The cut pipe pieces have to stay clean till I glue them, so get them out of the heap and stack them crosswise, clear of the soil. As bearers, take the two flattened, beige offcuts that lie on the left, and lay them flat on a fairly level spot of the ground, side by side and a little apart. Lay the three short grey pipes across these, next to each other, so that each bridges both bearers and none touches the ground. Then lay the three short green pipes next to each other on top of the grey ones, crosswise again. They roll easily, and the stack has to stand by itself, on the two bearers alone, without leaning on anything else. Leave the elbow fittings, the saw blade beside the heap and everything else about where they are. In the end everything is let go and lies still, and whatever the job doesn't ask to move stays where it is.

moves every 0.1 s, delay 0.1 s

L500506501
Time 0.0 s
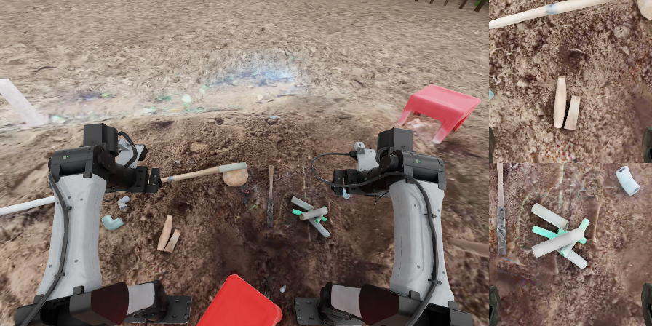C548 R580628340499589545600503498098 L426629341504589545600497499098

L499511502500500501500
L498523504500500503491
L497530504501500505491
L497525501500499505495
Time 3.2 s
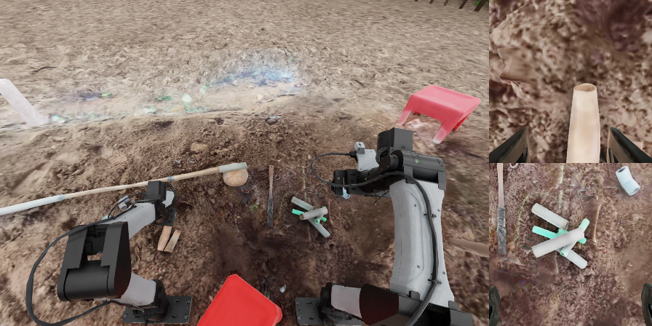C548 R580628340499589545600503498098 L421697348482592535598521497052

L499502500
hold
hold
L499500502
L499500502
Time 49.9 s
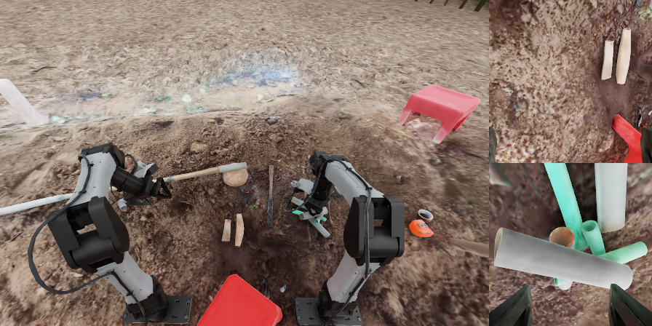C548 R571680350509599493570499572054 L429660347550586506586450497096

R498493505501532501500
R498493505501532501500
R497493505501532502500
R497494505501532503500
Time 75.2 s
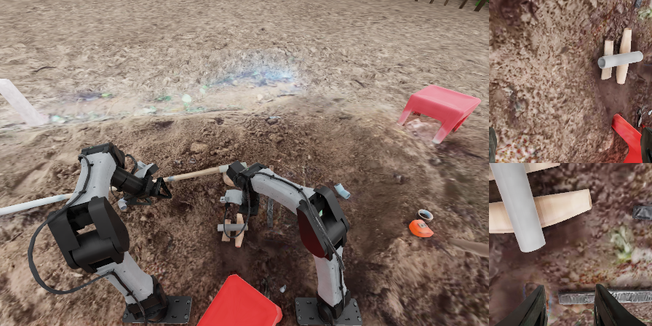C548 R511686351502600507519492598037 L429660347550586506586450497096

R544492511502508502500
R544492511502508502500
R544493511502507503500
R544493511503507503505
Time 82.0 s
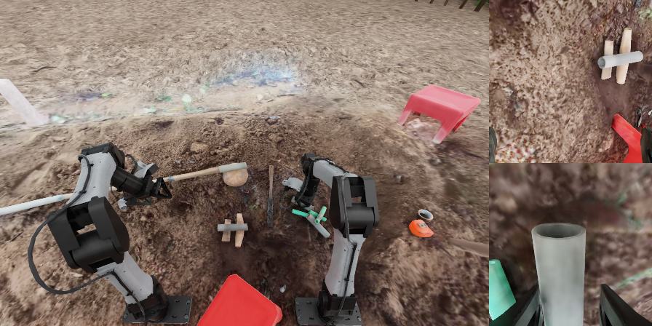C548 R566700368501600498554501584039 L429660347550586506586450497096

R500500500500500500488
R500500500500500500488
R500500500500500499488
R500500500500500499488
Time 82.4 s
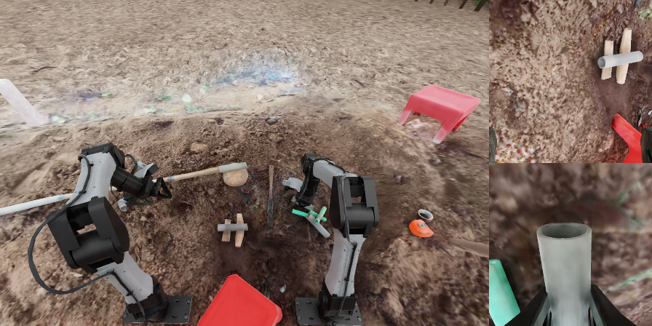C548 R566700368501600498554501584027 L429660347550586506586450497096

R500499500500500500494
R500500500500500500494
R500494501502500500494
R500489502503500499504
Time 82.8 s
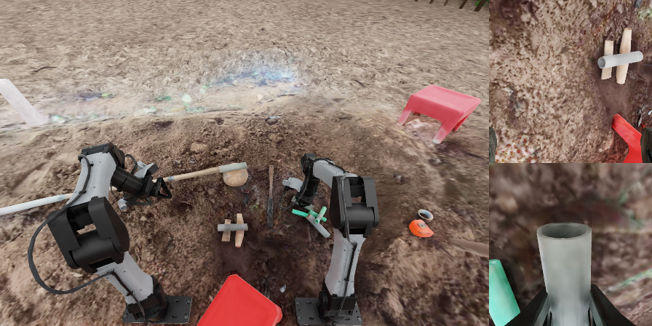C548 R566700368501600498554501584027 L429660347550586506586450497096

R500474505507500499500
R500459510512500499500
R486445507512496499500
R472438502509491499500
R461452501507489499500
R454469502507488499500
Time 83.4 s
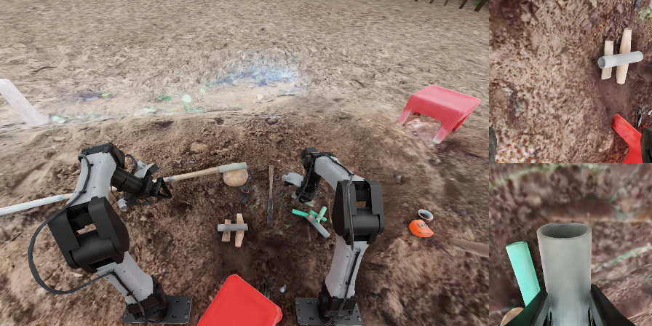C548 R560687367500600504548497587027 L429660347550586506586450497096

R455481497505490498500
R470484497504494498500
R471485498505495498500
R468486497505495498500
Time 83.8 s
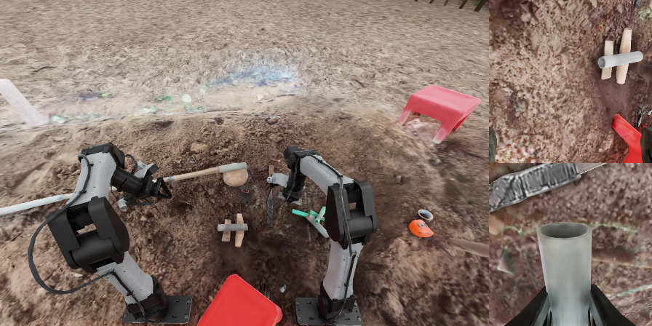C548 R548686365500600503538497592027 L429660347550586506586450497096

R459487495505493498500
R469487498505496498500
R470488498504496498500
R468489499504496498500
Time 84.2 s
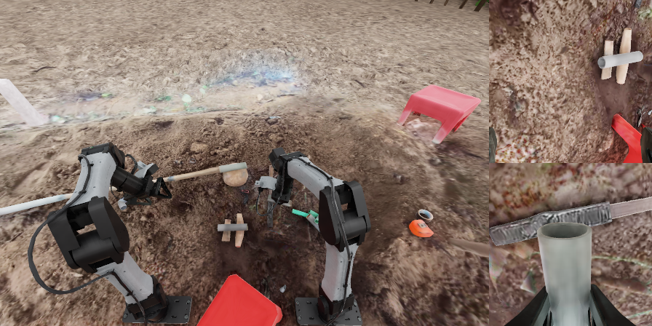C548 R537686362500600504530497595027 L429660347550586506586450497096

R459492497504494498500
R469495497503496498500
R470498496502496497500
R467498496502495497500
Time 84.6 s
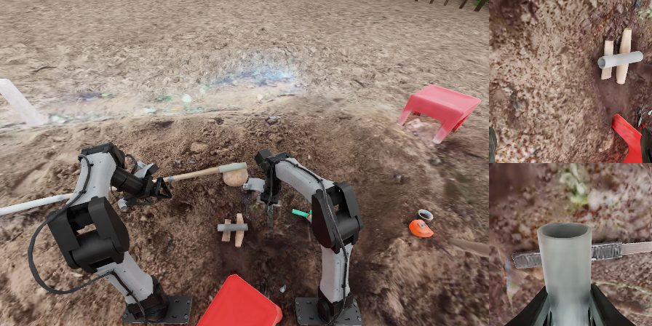C548 R526685360500600505523495597027 L429660347550586506586450497096

R459498496502494498500
R469498497502496498500
R470498497502496498500
R466498496502495498500
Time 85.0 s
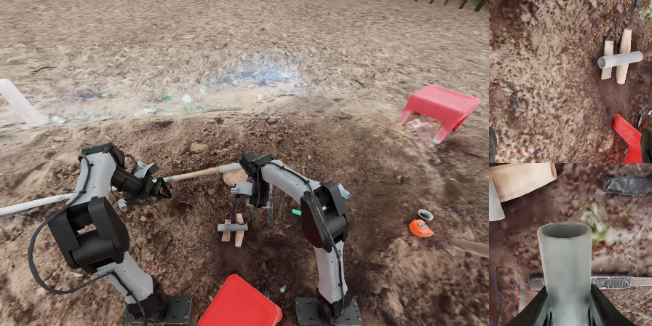C548 R516686358501600504515496599027 L429660347550586506586450497096

R457498495503493498500
R468498496503495498500
R470502496503496498500
R469505496503496498500
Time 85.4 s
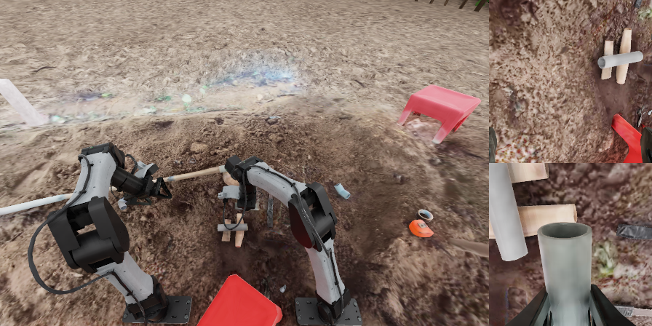C548 R504687355502600504506496600027 L429660347550586506586450497096

R465508495502495498500
R471506494502495498500
R478507496502498498500
R484508499502500498500
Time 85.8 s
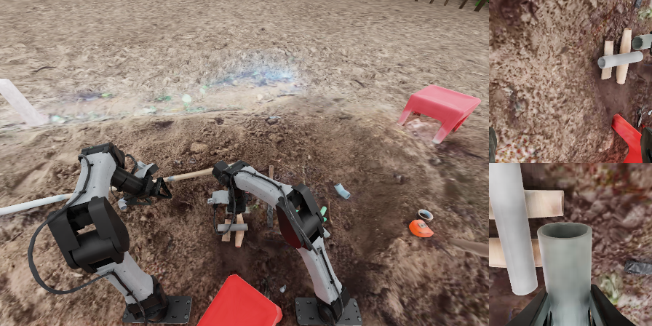C548 R495691353503600504500496600027 L429660347550586506586450497096

R486509499501501497500
R488509498501501497500
R489506499502501498500
R490503499502502499500
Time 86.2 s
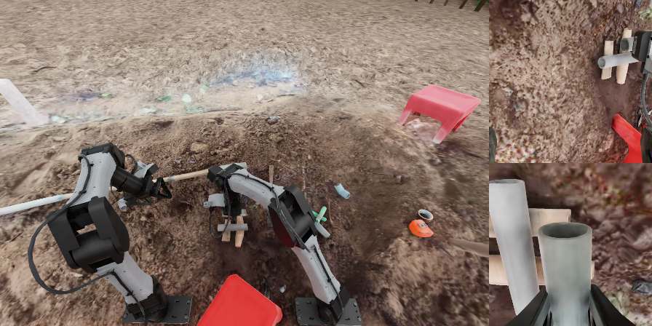C548 R492695352505600501499499600027 L429660347550586506586450497096

R492500501503502499500
R493501501503501499500
R493503500503501499500
R493505500
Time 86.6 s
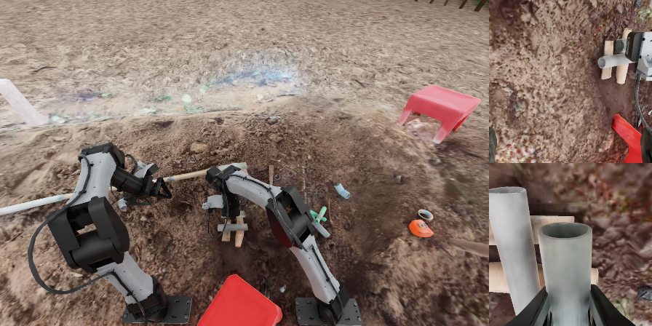C548 R491697351506600501500499600027 L429660347550586506586450497096

R493505500502501498500
R494503500
R494500501503500499500
R495497501503500500500
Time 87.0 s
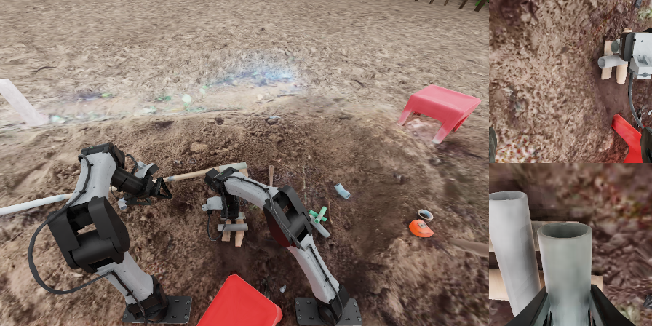C548 R490699351507600500500500600027 L429660347550586506586450497096

R495496502503500500500
R495496502503500500500
R495496502504500500500
R495496502504500500500
R495496502504500499500
R495496502503500499500
R495496502503500500500
R495496502503500500500
R496496501503500499500
R496496501503501499500
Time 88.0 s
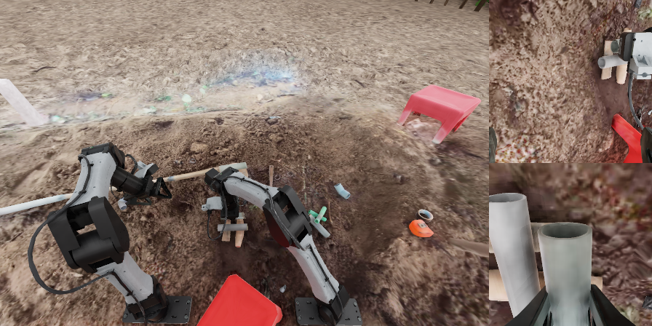C548 R490699351507600500500500600027 L429660347550586506586450497096

R496496501503501499500
R496497502503500500500
R495497502504500500500
R496497501503500499500
R496497501503500499500
R496497501503500499500
R496496501503500499500
R496496501503500499500
R496497501503500500500
R495497501503500500500
R496497501503500499500
R496496501503500499500
R496498501503500499500
R496500501
R497504500502500499500
R498508499501500498500
R498509499
R499510499
R498510499501500498500
R499510498500500497500
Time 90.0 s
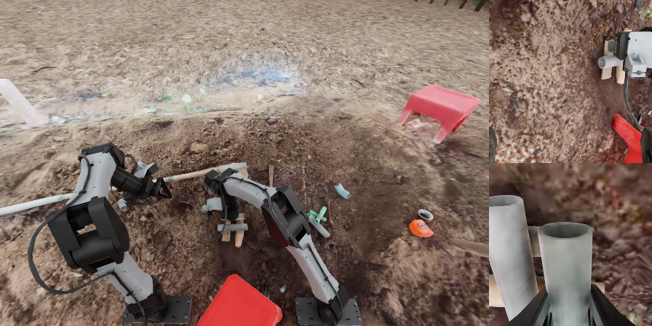C548 R490701351507600499500501600027 L429660347550586506586450497096

R500510497500500497500
R499508498
R499504499
R499504499
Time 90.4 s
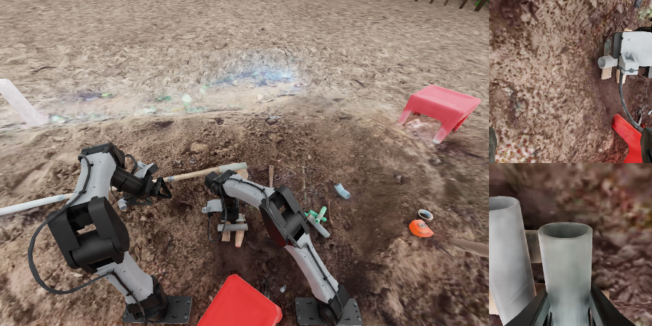C548 R490704351509600498500502600027 L429660347550586506586450497096

R499503498
R500503498
R500503497
R500503497
R500503497
R500503497
R500503497
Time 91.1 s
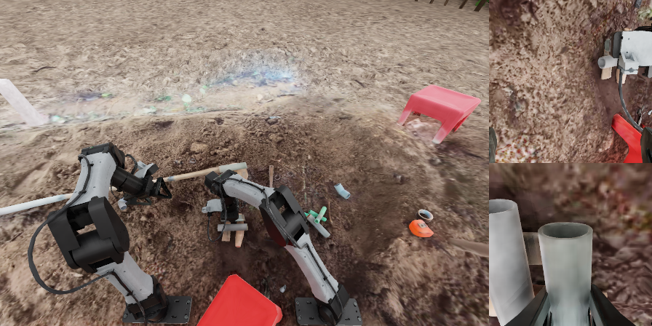C548 R490704351508600498500502600027 L429660347550586506586450497096

R500502498
hold
hold
hold
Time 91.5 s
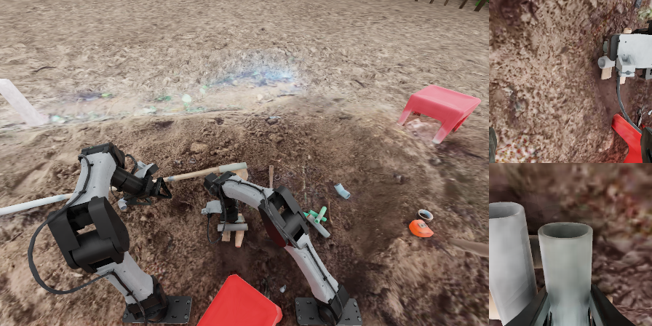C548 R490704350509600498500502600027 L429660347550586506586450497096

hold
hold
hold
hold
hold
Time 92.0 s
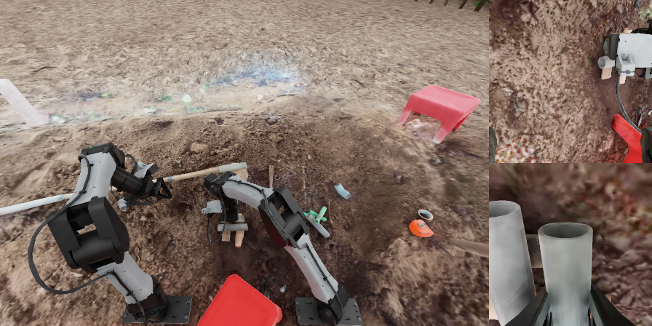C548 R490704350510600499500501600027 L429660347550586506586450497096

R499500499499499500514
R499500499499499500507
hold
hold
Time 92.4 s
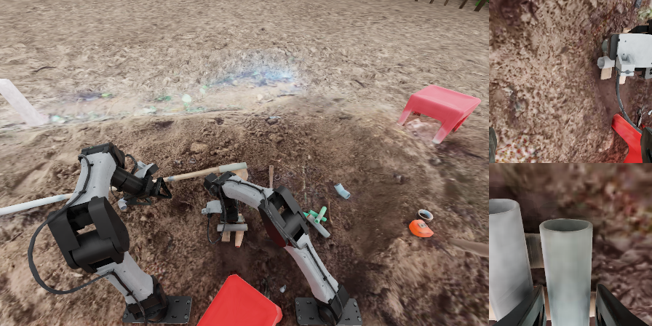C548 R490704350510600499500501600035 L429660347550586506586450497096

hold
hold
hold
hold
R499498502
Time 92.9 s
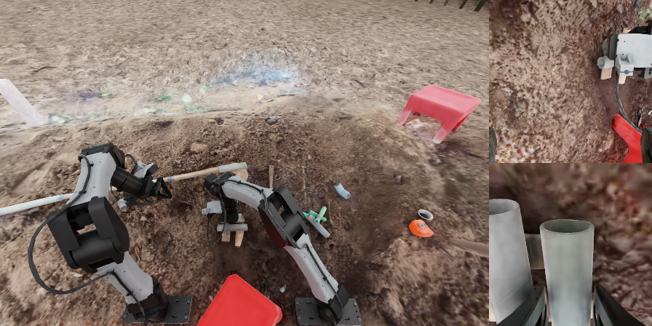C548 R490705350510599499500501600033 L429660347550586506586450497096

R499498502
R499498502
R499498502
R499498502
R499498502
R499498502
R499498502
R499498502
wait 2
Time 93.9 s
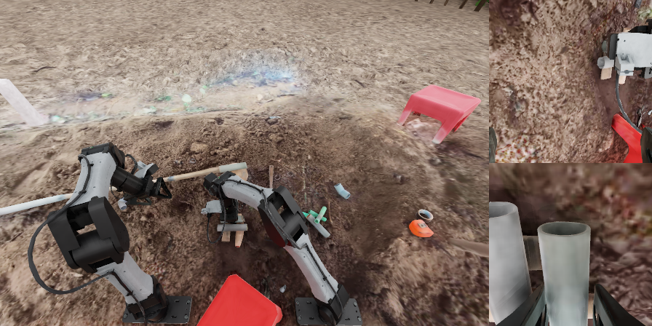C548 R489704351509600499499501600033 L429660347550586506586450497096

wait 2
R500495501501500501500
R499489502502501502500
R496474505505501505500
R494458507508501507500
R508443506510505510500
R523432504512509513500
